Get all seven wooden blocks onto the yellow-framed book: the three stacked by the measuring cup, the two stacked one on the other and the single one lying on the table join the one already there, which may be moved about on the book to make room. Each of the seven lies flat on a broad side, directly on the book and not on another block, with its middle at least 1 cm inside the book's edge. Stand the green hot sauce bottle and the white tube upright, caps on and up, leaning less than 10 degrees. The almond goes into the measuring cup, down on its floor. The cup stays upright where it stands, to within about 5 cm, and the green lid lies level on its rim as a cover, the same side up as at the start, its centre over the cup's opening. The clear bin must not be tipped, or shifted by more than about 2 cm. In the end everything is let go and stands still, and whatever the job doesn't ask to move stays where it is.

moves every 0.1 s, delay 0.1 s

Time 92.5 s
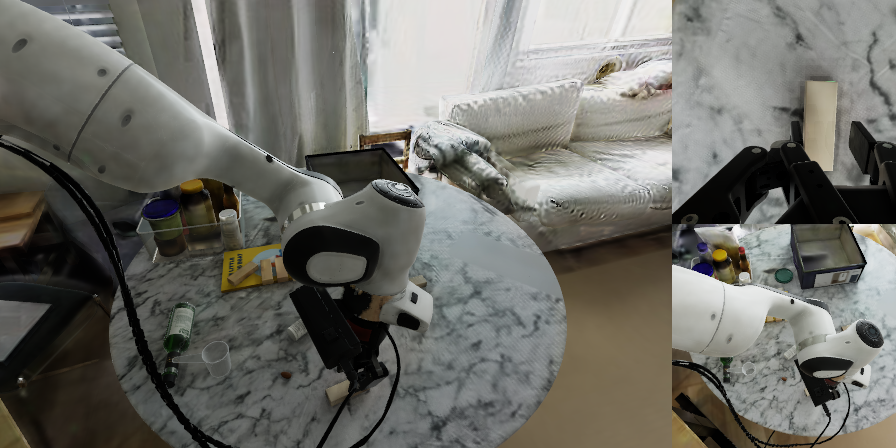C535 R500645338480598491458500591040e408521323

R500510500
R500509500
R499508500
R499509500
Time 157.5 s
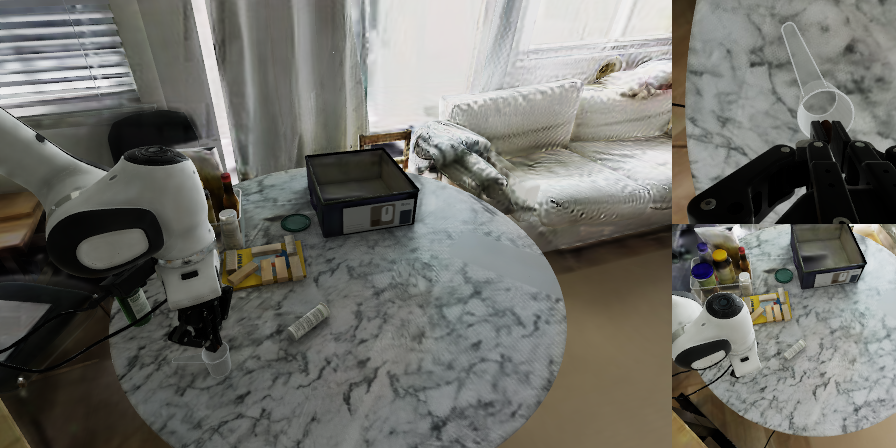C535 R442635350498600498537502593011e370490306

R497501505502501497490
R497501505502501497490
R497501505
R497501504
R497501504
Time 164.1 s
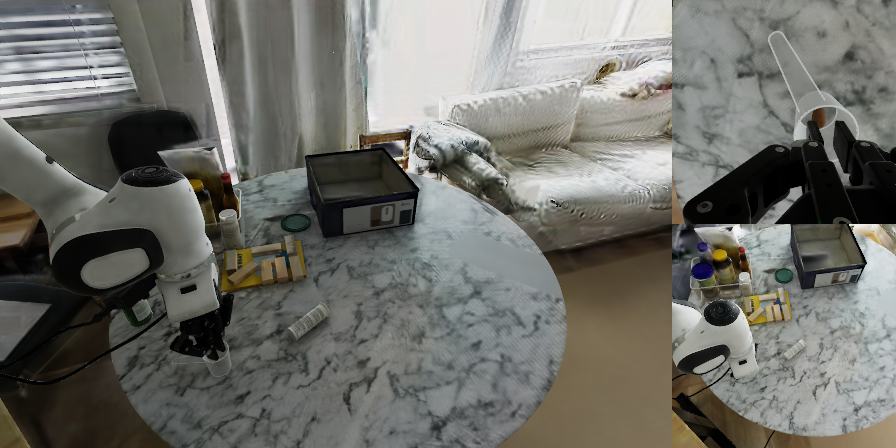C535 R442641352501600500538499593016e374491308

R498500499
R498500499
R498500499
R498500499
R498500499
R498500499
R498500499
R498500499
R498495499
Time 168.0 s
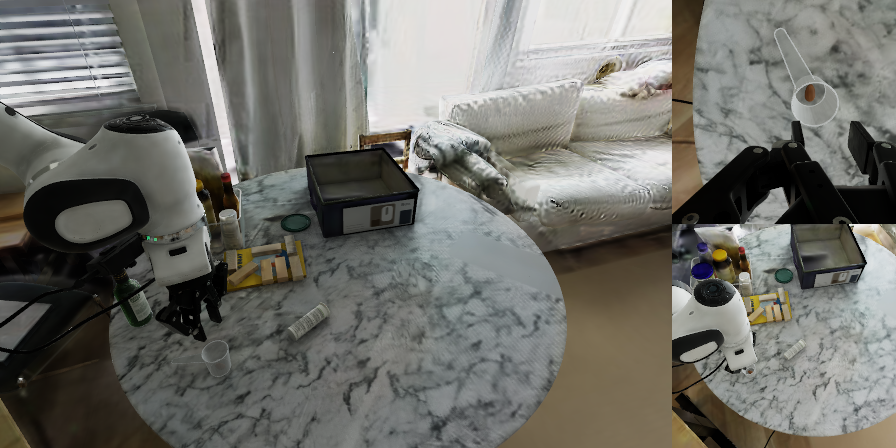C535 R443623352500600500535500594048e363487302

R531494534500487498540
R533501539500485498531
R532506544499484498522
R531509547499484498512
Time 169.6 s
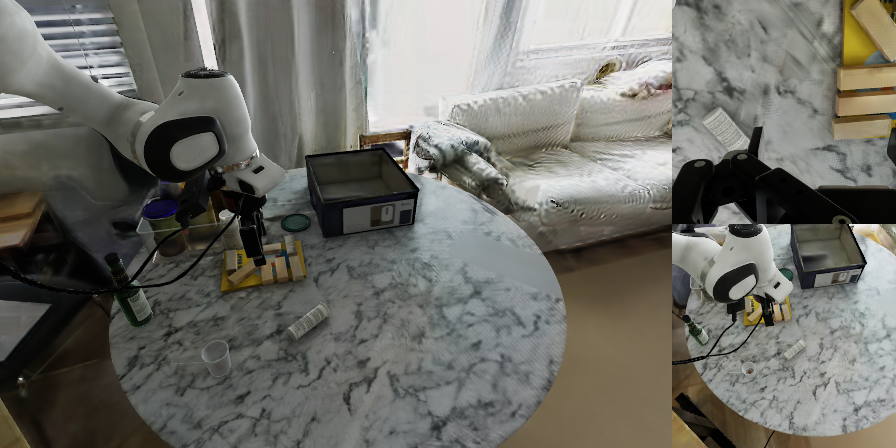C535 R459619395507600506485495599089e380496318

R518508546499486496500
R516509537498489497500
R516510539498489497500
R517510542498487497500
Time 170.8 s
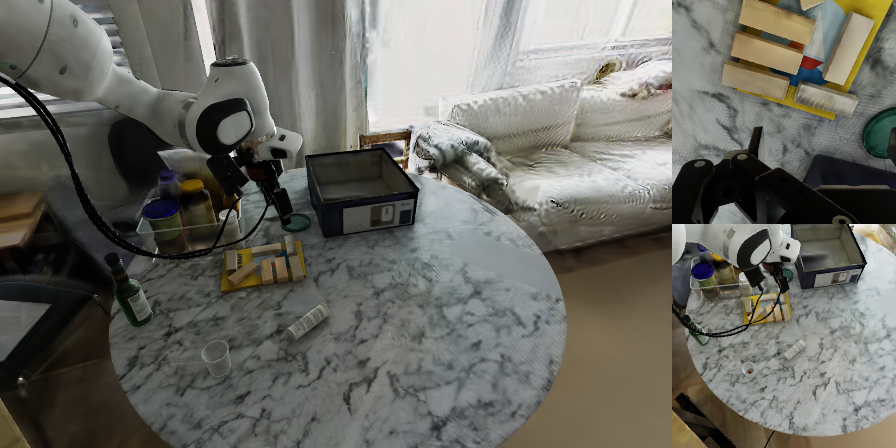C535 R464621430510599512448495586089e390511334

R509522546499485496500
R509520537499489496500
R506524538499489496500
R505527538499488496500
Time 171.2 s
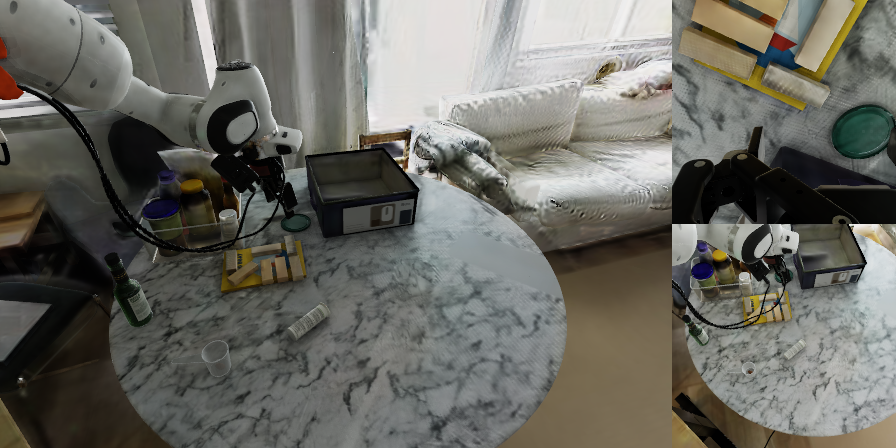C535 R463624441511599513438496578089e393518340

R502530542499486496500
R504526533500489496500
R504532531500490496500
R505534527500491496500
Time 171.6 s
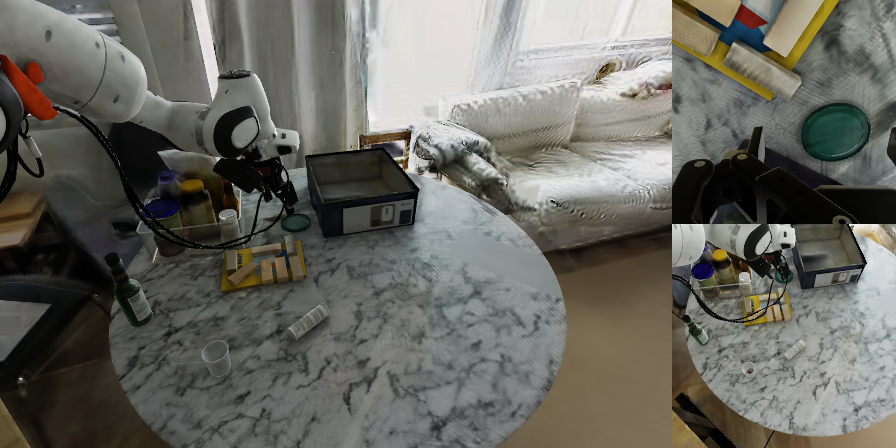C535 R460630451511598515429497570089e394525345

R505535526500491496500
R506534525501492496500
R508528521501495497500
R510525517501497497500
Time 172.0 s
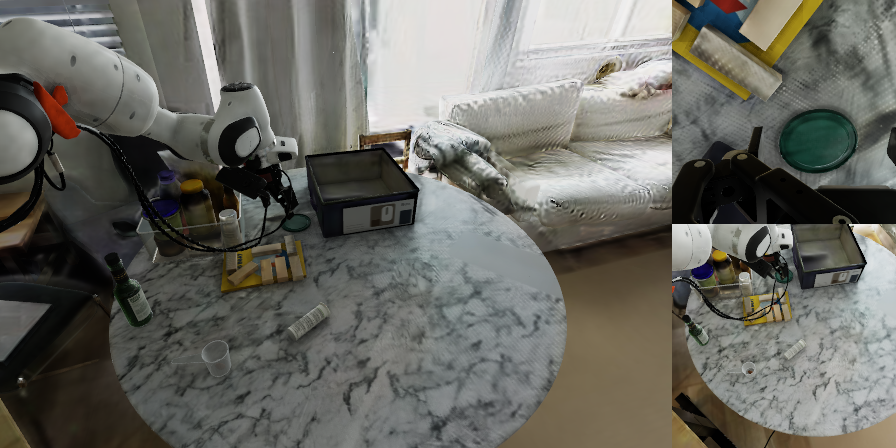C535 R459637456510598515423498564089e395531349

R512523513501498497500
R512522511501498497500
R511522509501499497500
R511521508501499497500
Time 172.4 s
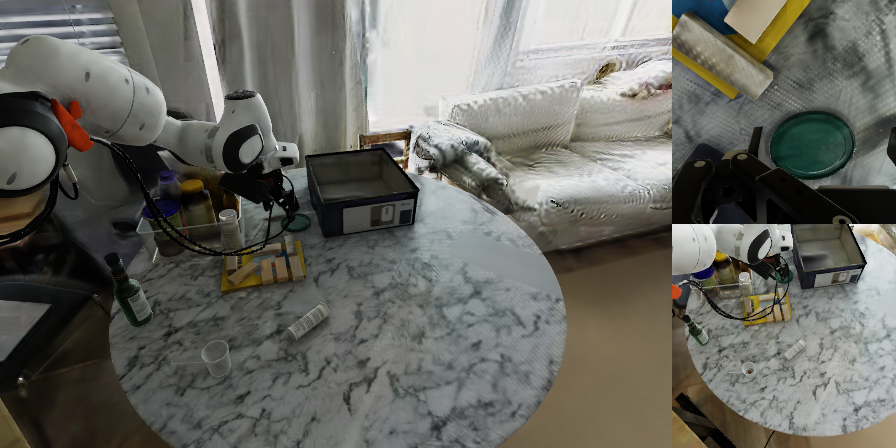C535 R459640458510598515422498563089e396535350

R510520508501499496500
R511519508501499496500
R511518508502499496500
R511516507502499496500
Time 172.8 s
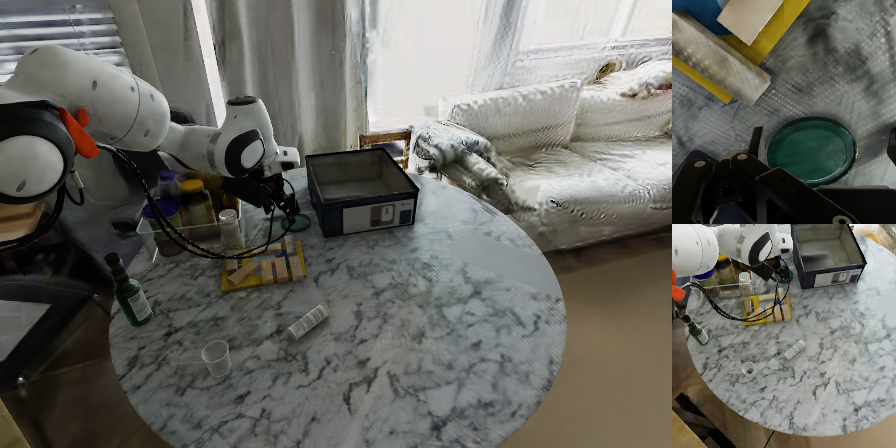C535 R459643458509598515422498562089e396538351

R512514506502500496500
R512512506502500496500
R511510505501500496500
R511510505501500496500
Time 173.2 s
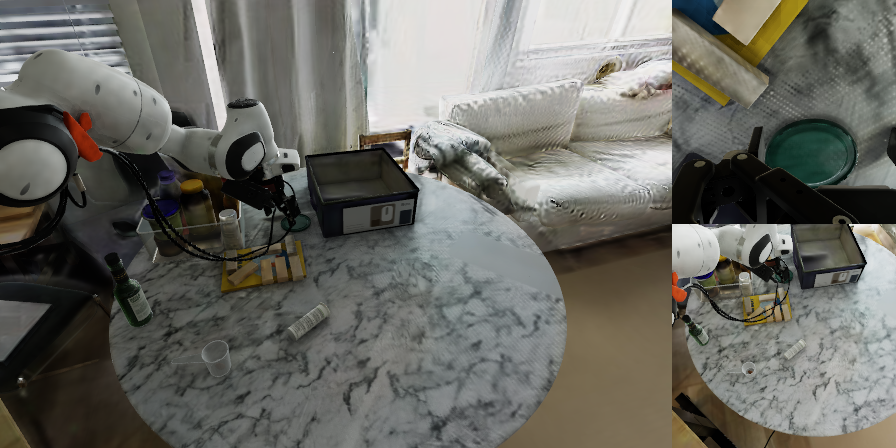C535 R459644459510598515422498562089e396539352

R511510505501500496500
R511510504501500496500
R511511504501500496500
R511511504501500497500
R511511504501500497500
R511511504501500497500
R511511503501500497500
R511511503501500497500
R510510503501500497500
R509508503501500497500
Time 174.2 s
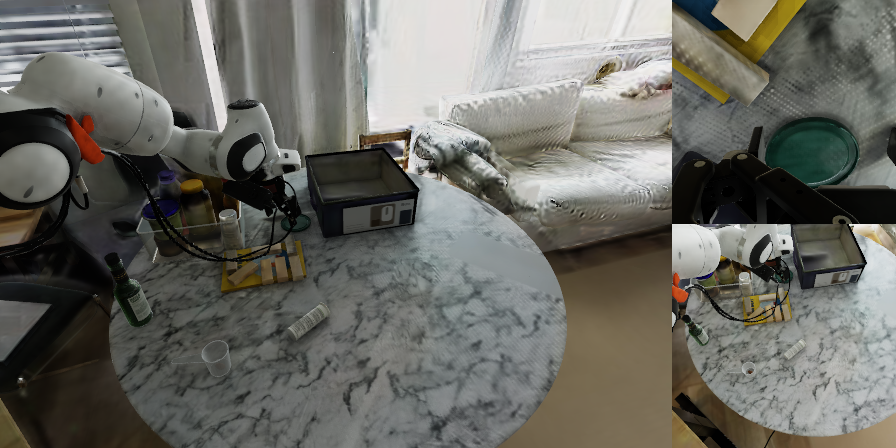C535 R459646459510598515421498562089e397540352

R509506503501500497500
R508505503501500497500
R508506503501500497500
R508506502501500497500
R508506502501500497500
R507506502501500497500
R507506502
R507506502
R507506502
R507506502
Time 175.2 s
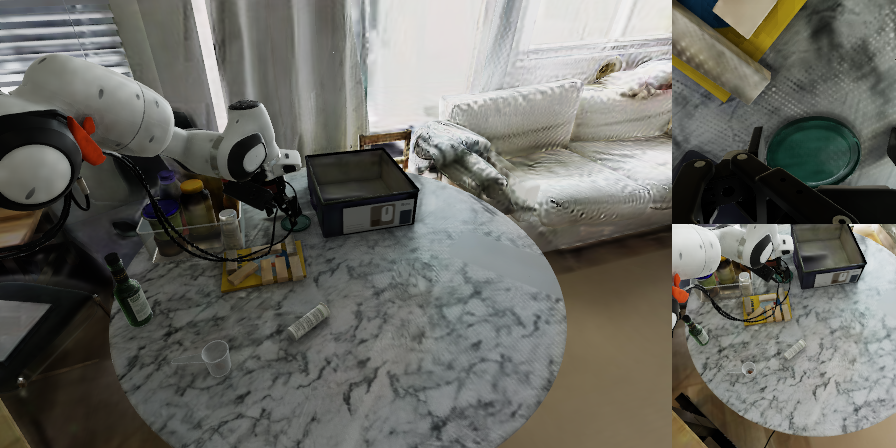C535 R460646460511598515421499562089e397540352

R507506502
R505505501
R503502501
R502500502
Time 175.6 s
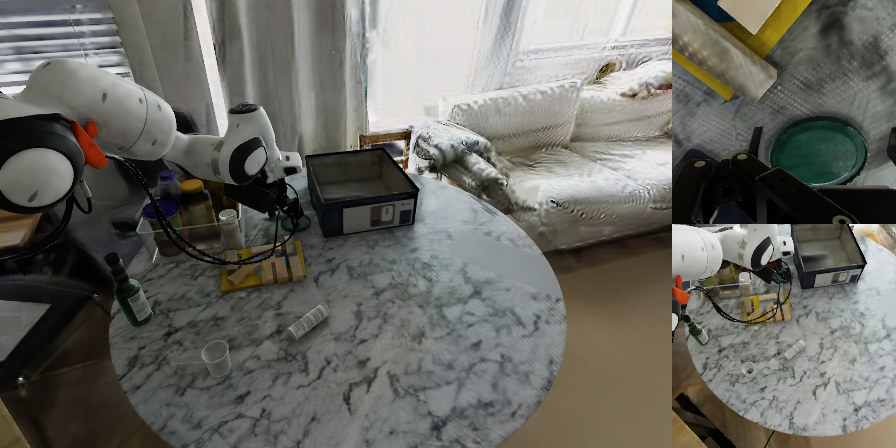C535 R461647460512598516421500561089e397541352

R502499502
R501499501
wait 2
R501504502
R502508503
R502508503
R503510504
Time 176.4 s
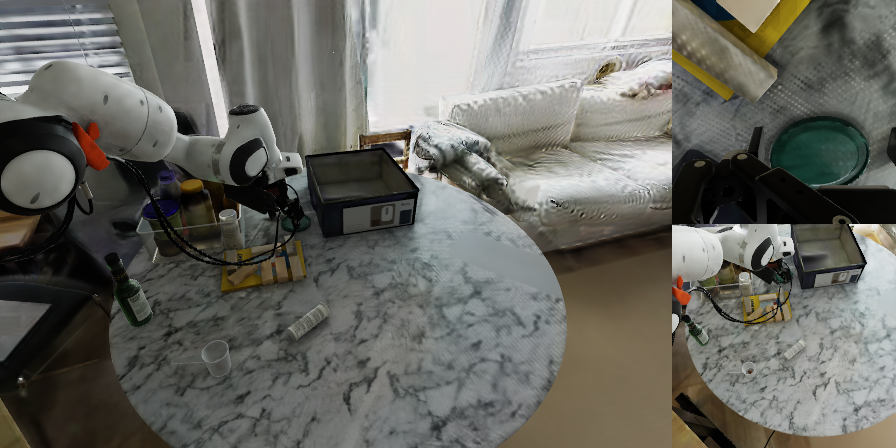C535 R461648460512598516421500561089e397543353

R503511505
R503510505
R503510506
R504511507
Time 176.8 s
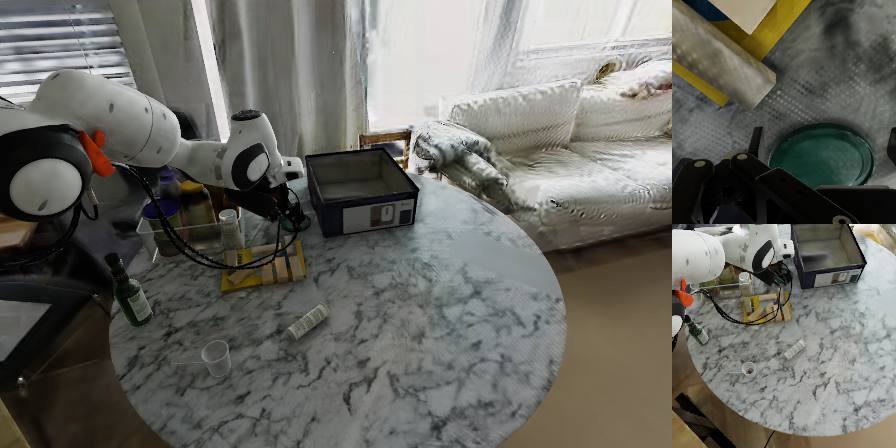C535 R462651460512598516421500561089e397545353

R504509507
R505507508
R506505508
R507503509
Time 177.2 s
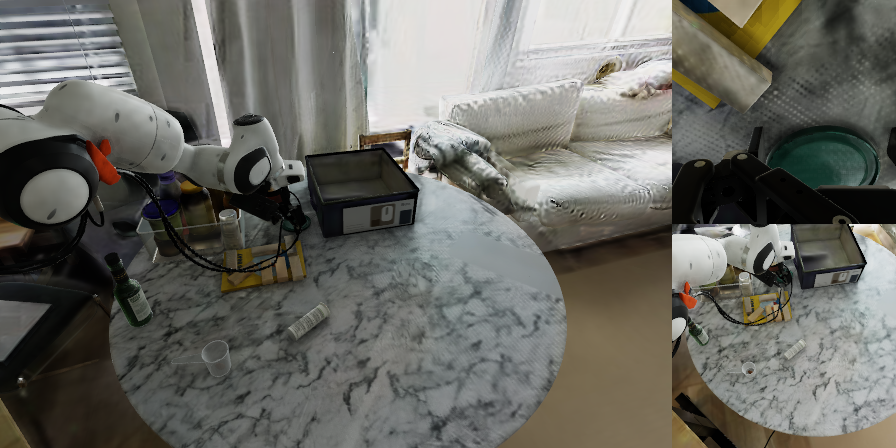C535 R463654463513598517421500561089e397549355

R507502508
R507501507
R506501506
R506501506
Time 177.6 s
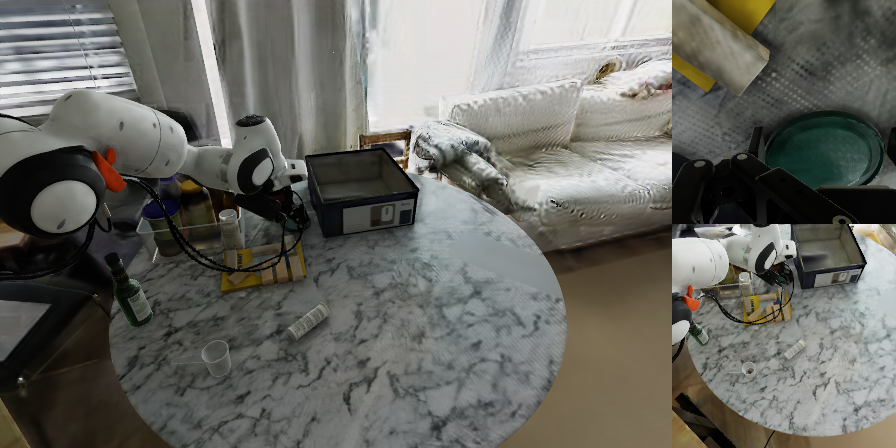C535 R465654465514597518421500562089e397553356

R506501506
R505501506
R505501506
R505501505
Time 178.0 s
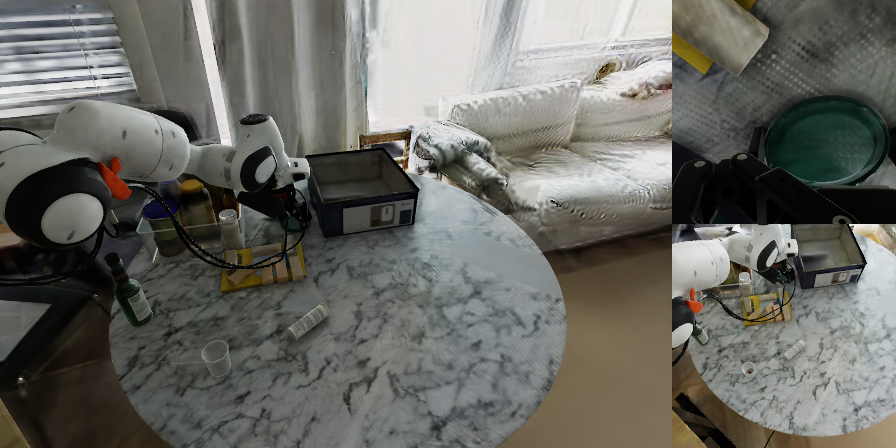C535 R466654467514597517422500562089e397558357

R505500505
R503500503
hold
hold
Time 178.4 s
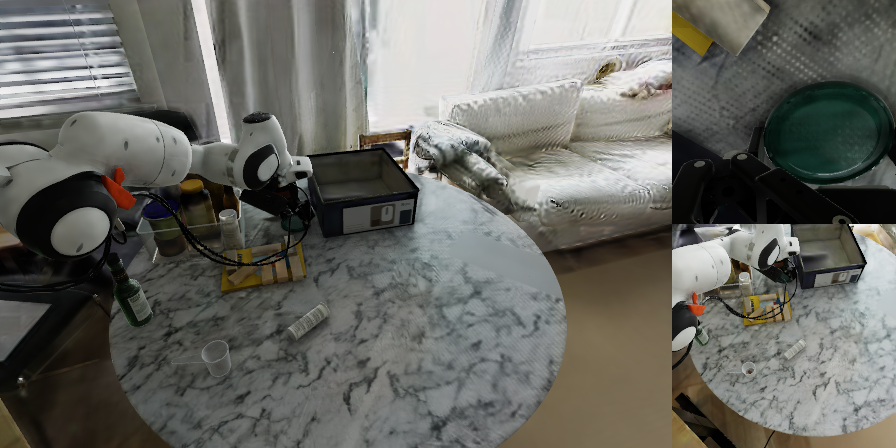C535 R468654469515597517422501562089e397563358

R499501498
R498501497498500503500
R498501497
R498501498
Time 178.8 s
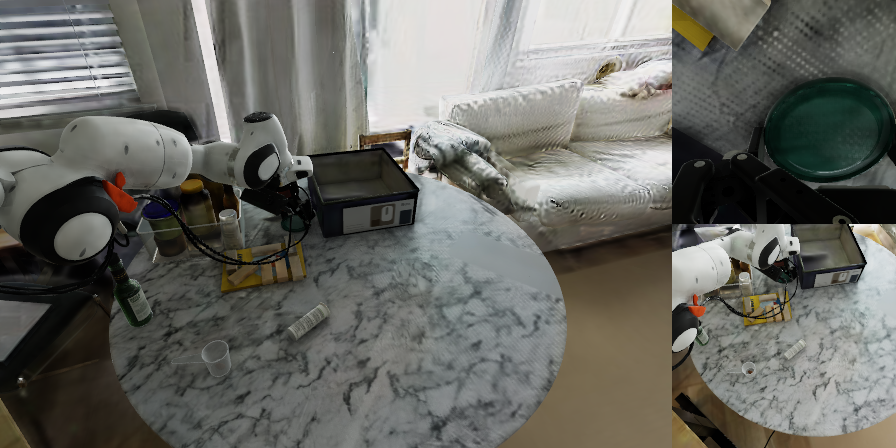C535 R468654469515598516422501562089e396565358

R498501498
R497501498e501499500
R497501498e501497499
R497501498
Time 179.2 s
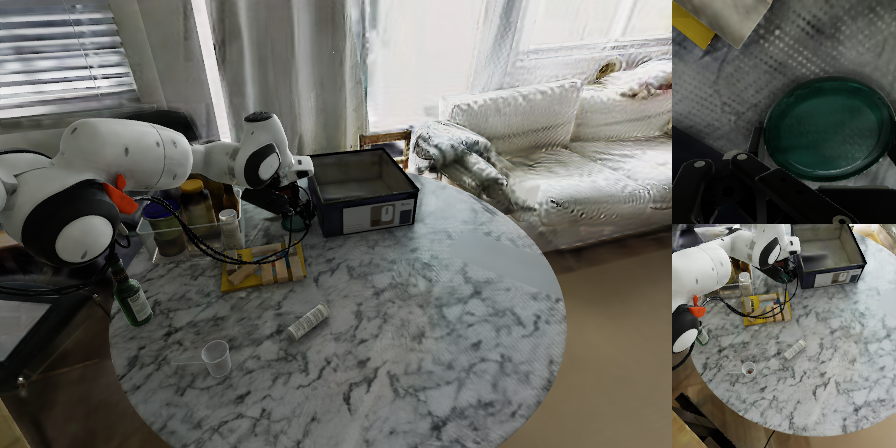C535 R469654469515598516422501562089e396566358

R497501498
R497501498e501496499
R496501498e501496499
R496501497e501495499
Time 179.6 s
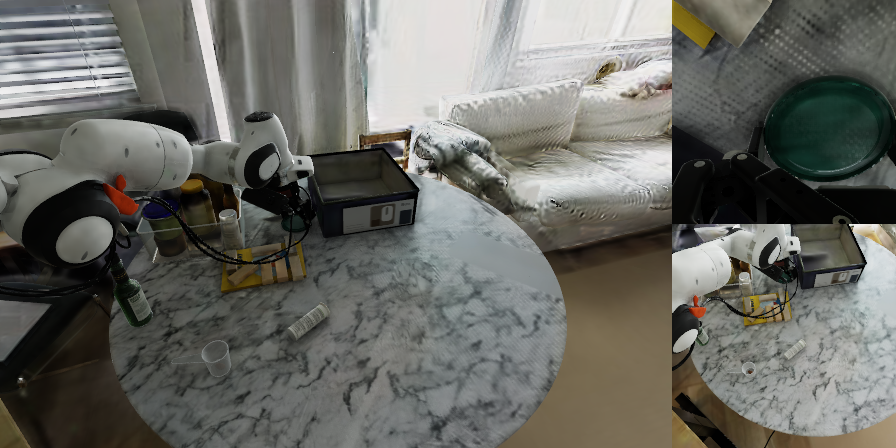C535 R469654469515598516422501562089e396566358

R496501497
R496501497
R496501497
R496501497
R496501497
R497500497
R498500497
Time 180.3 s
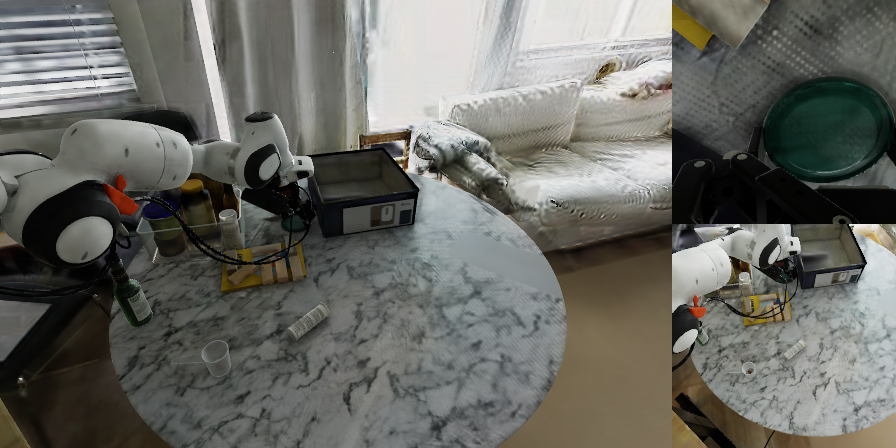C535 R468654469514598516422500562089e396566358

R498500497
R499500498
R499500498
R499500498500500500460
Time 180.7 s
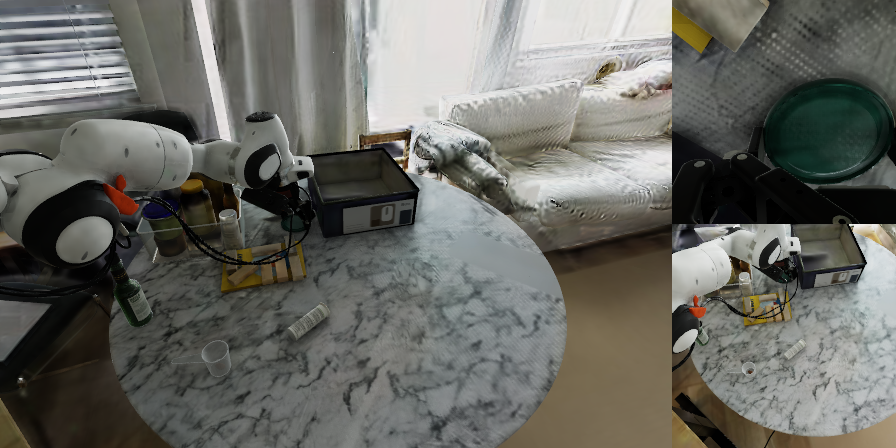C535 R468654469513598516422500562089e396566358

R499500498500500500460
R499501498500500500460
R500501498500500500460
R500500498500500500460
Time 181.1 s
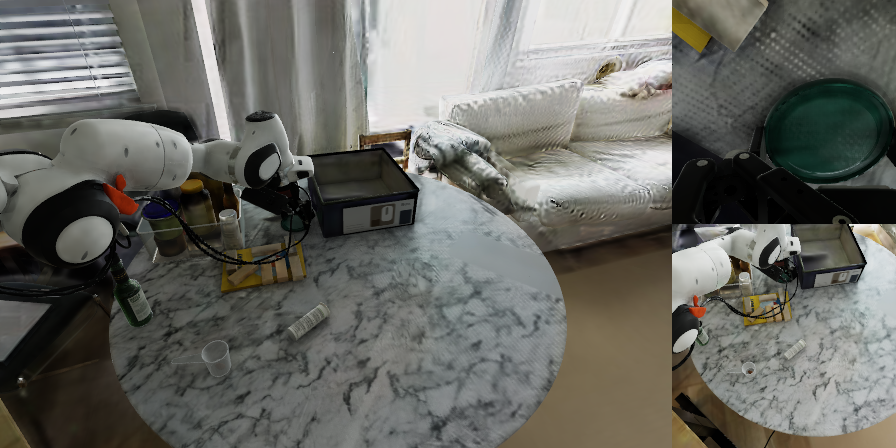C535 R468654469513598516422500562087e396566358

R500500498
R500501498
R500501498
R500500498
R500500498
R500500498
R500493498
R500485498
R499468493500501500490
R498452488499503500490
R494445470499508500490
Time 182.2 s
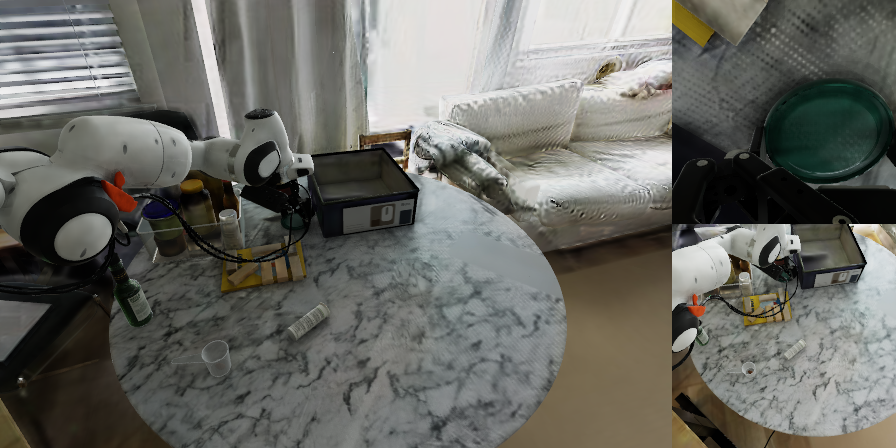C535 R468651469513598517422500562087e396563358

R494456469499509501490
R490459452499514501490
R487469445500516501490
R485475440500517501490
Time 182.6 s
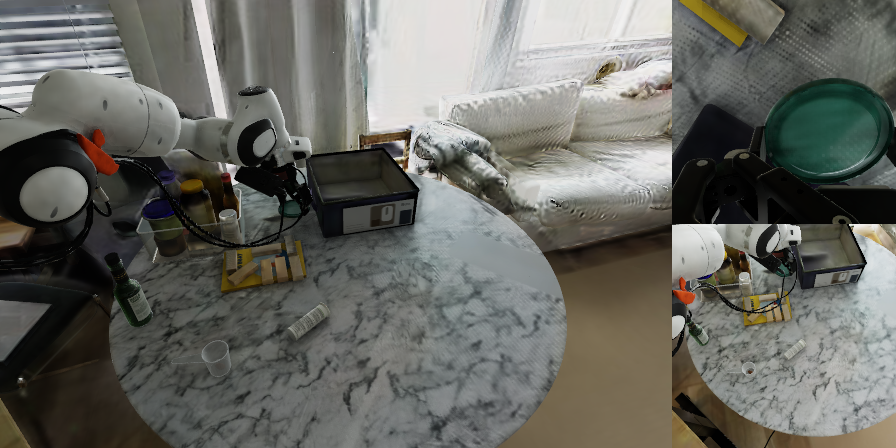C535 R468638462515598515428501569087e396544353

R482478437500518501490
R482482450501514501490
R481482451501513500490
R481482451502514500490
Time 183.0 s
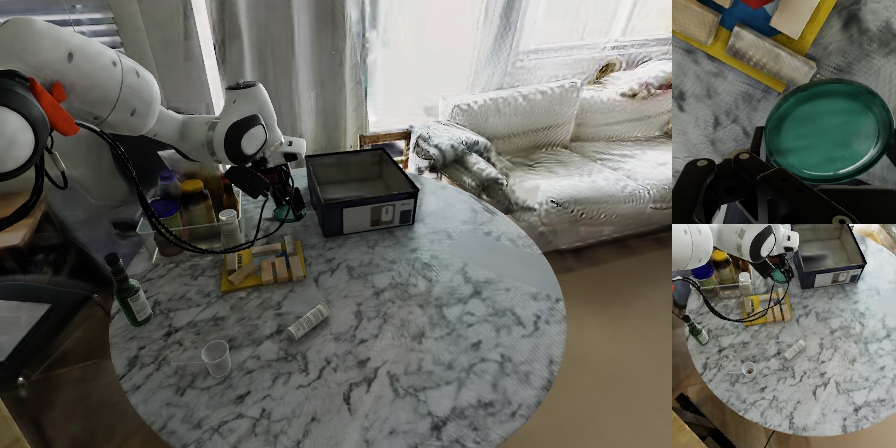C535 R466634450516598511437501578087e394529348

R481481448502515500490
R483483458502512500490
R482483457502511500490
R481483456503511499490
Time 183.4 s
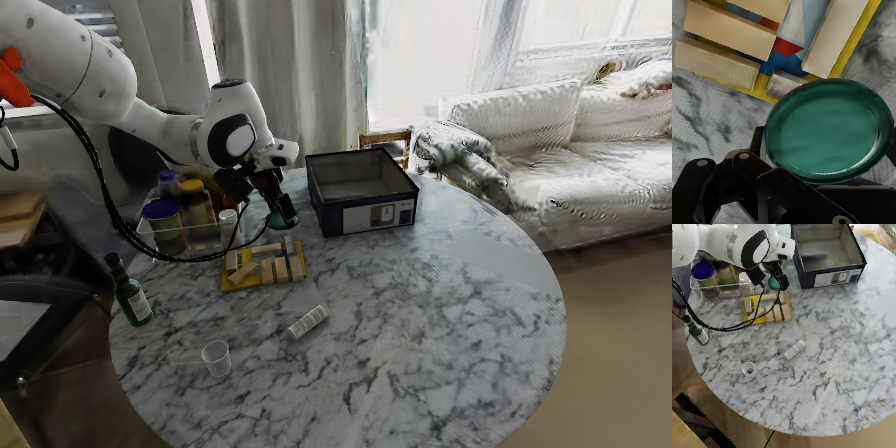C535 R464631438517598509446502584087e390518342

R481483452503512499490
R483485461503509499490
R482486459502508499490
R482486458503507499490
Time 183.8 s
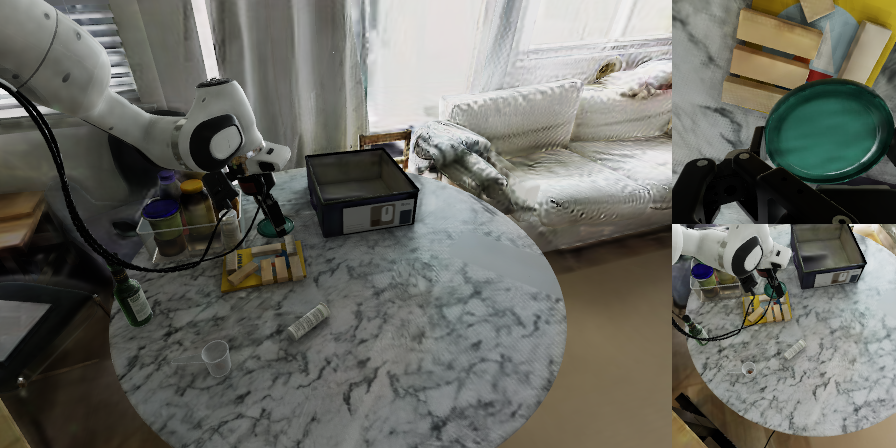C535 R461627425518598507455502589087e386509335

R482487453503507499490
R484489463503506499490
R483489461503505499490
R483490459503504499490
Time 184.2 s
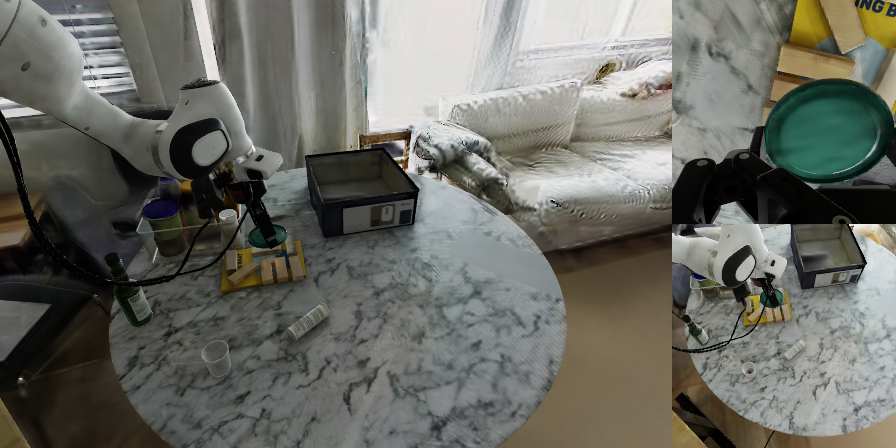C535 R458626414518598506460502592087e382503330

R482491455503503499490
R484491464503503499490
R484491462503502499490
R483491461503501499490
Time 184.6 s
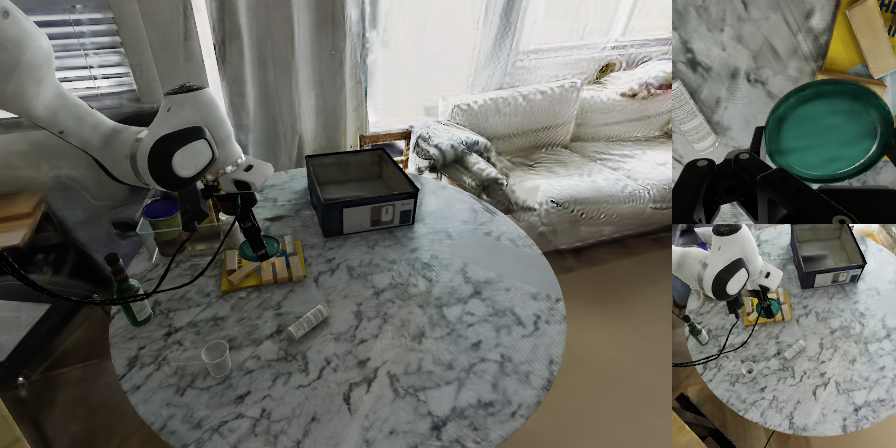C535 R456625402518598505463502593087e379498324

R483493456503500499490
R485493465503499499490
R485492463503498499490
R484492461503498498490
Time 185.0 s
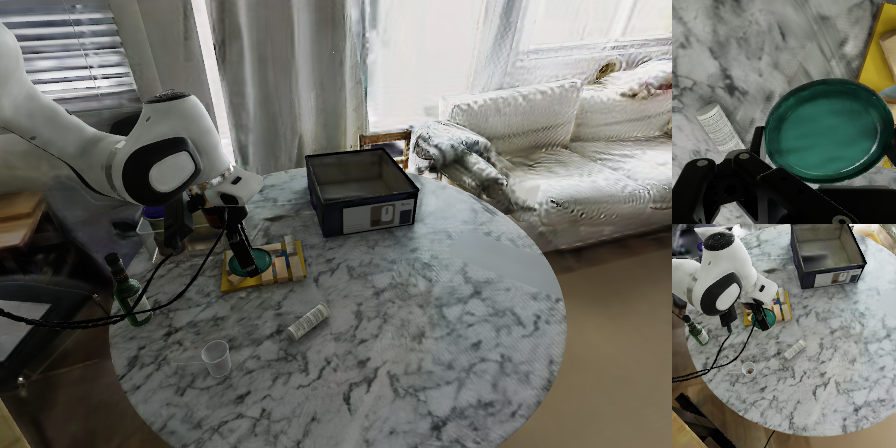C535 R453625391518598505465502594087e375494318

R484492456503498498490
R485493466503497498490
R485492464502497498490
R485492462502497498490
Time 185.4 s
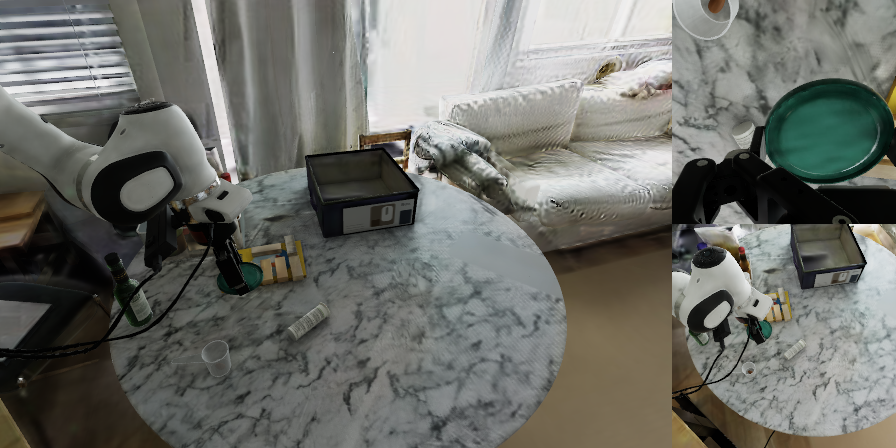C535 R450625379518598505465502594087e371491312

R485492457503498498490
R487492466503498498490
R487492465503498498490
R486492463503497498490
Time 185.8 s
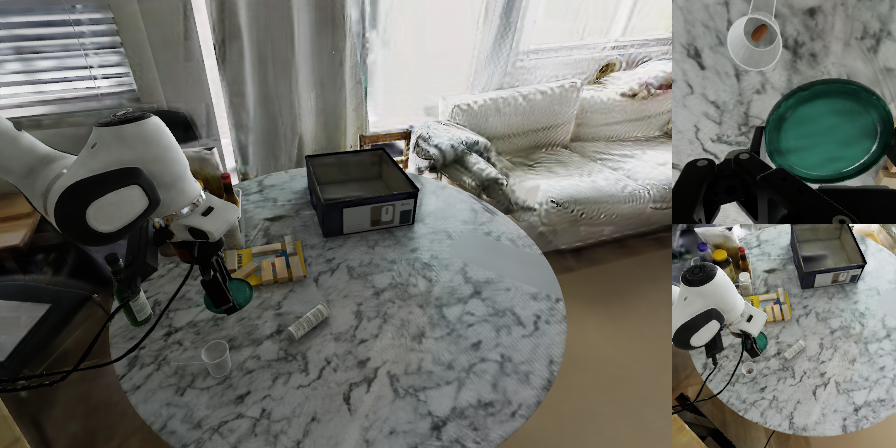C535 R447625368518598505465501594087e366489306

R486493458502497498490
R487494459502497497490
R488495464502498497490
R490506478503498497490
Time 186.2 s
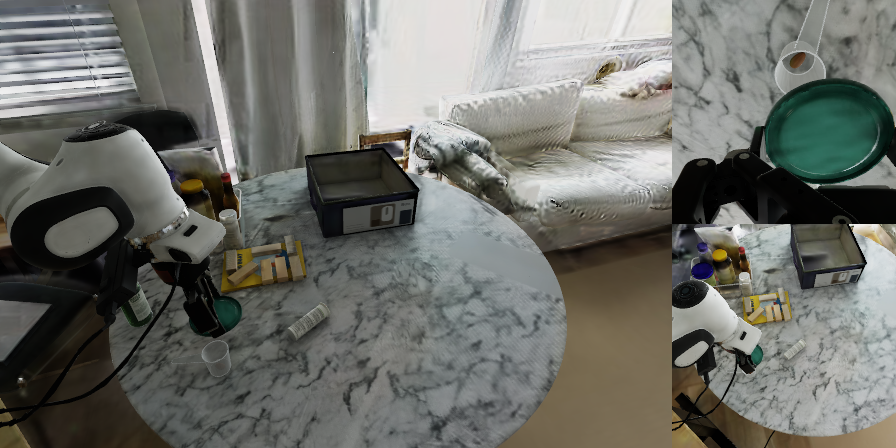C535 R444625356517598505465501594087e362487301

R493517489502497497490
R495517497502497497490
R498521501501497498490
R501522503501497497490
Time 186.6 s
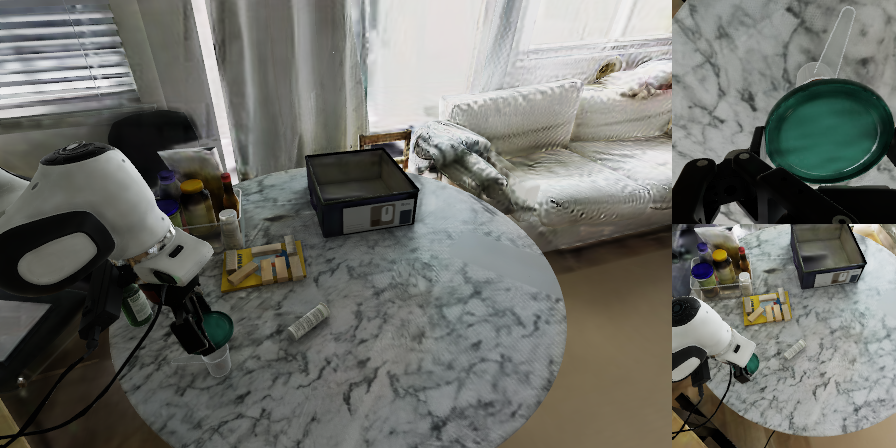C535 R442629351517598506466500594087e361487300

R502518504501497497490
R502517504501498498490
R501516504
R501510505
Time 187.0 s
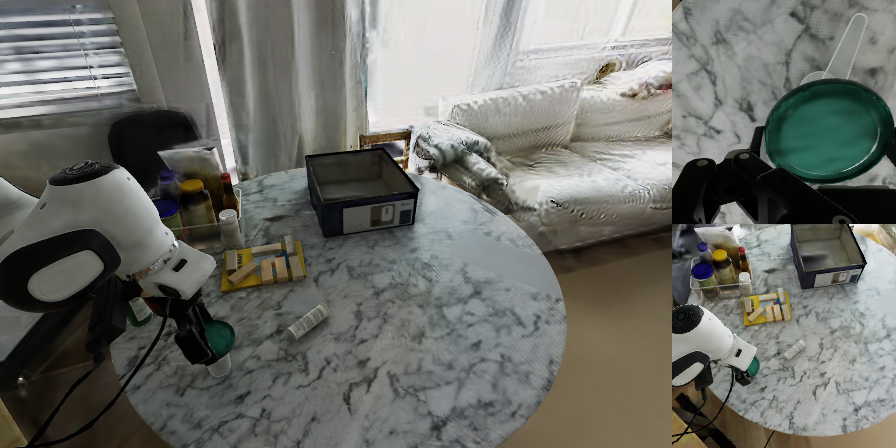C535 R442635350517598506464500593087e366488303

R502509506501499497490
R502508506501499497490
R503508506502499497490
R503509506
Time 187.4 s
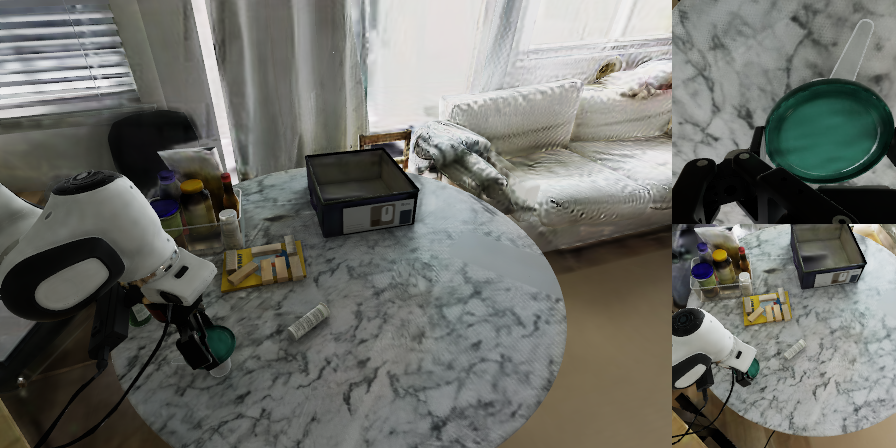C535 R442637350518598506464501593087e369489305

R502510506
R502511506
R502508507
R502505507
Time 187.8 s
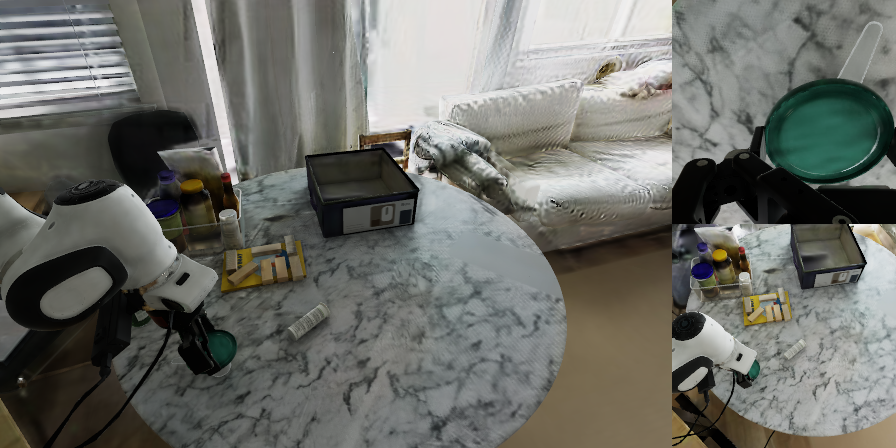C535 R442640350518598506464501593087e371490306

R502502508
R501500509
R501499509
R501499509
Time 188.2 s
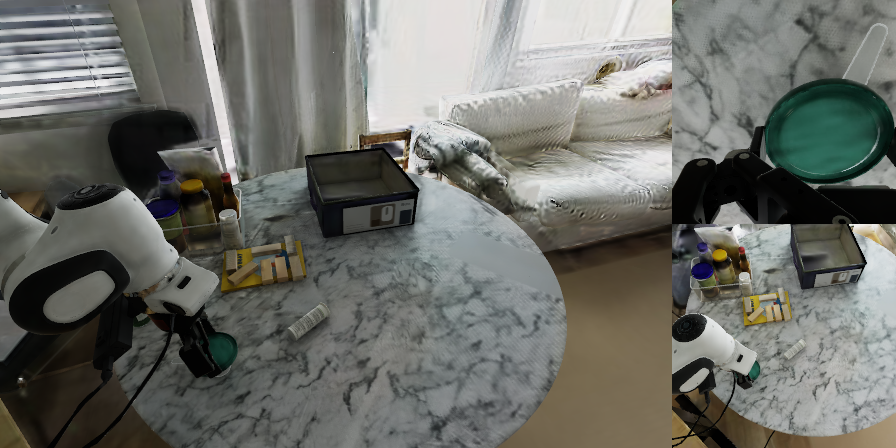C535 R442641350518598506464501593087e372490307

R501499508
R501499508
R501499508
R501499508
R501499508
R500500507
R500501505
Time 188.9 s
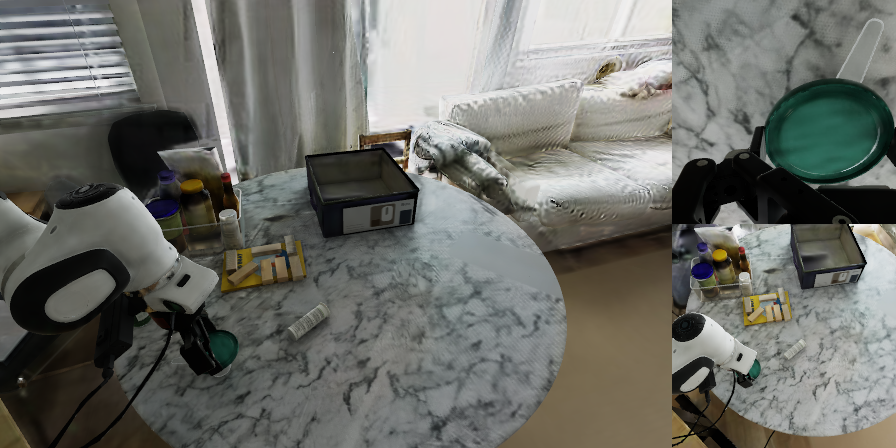C535 R442641351519598507463500593087e372490307

R500501503
R500501502
hold
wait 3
R500500501500500500514
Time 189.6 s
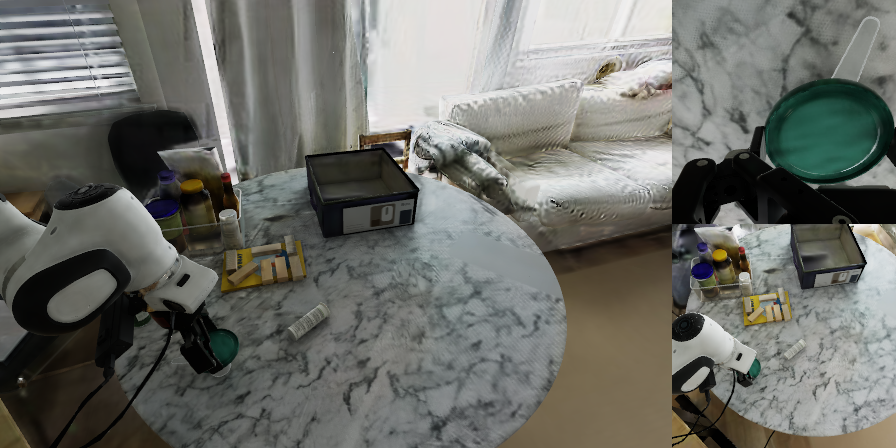C535 R442641352520598508463500593087e372491307

hold
hold
hold
hold
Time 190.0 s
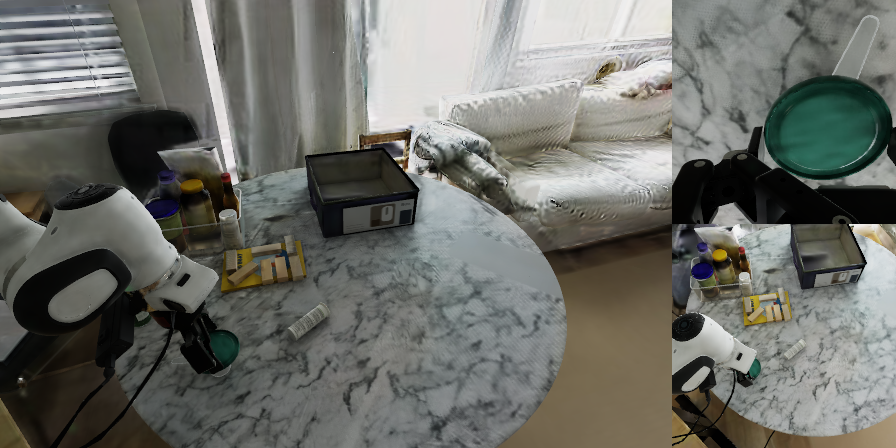C535 R442641352520598508463500593089e372491307

hold
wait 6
R500497500
R500494500
R500492500
